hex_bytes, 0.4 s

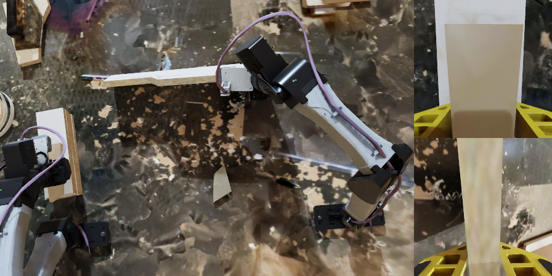R 112 835 329, -17 88 44, -8 -46 88, 17. L -421 964 107, -8 94 32, 98 1 22, 44. Camera 1073, 0 98 20, 100 0 0

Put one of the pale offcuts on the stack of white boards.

800800800800800800FFF7D47C48588048007E9FFF
